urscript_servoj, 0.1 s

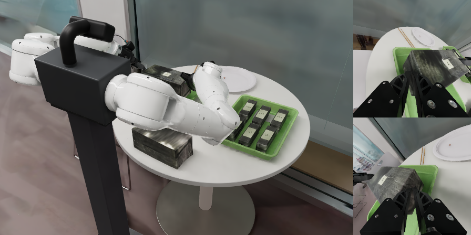R joints -40 -64 33 -69 85 37 -5, 616 10 129, 52 63 -58, 38 -78 -50, 0. L joints 25 -41 -11 -55 -85 34 -26, 621 254 129, 54 -52 -66, -36 -85 38, 0. Camera -537 -608 922, 69 41 -60, 50 -86 -1
servoj([-0.7002, -1.1145, 0.5804, -1.1996, 1.4775, 0.6416, -0.0928]) # right
rq_move(255) # right
servoj([0.4373, -0.7195, -0.1930, -0.9630, -1.4844, 0.5868, -0.4522]) # left
rq_move(255) # left

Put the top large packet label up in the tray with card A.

servoj([-0.7182, -1.1329, 0.5480, -1.1331, 1.4347, 0.5936, -0.0130]) # right
servoj([0.4690, -0.7721, -0.1738, -0.8726, -1.4620, 0.5297, -0.5133]) # left
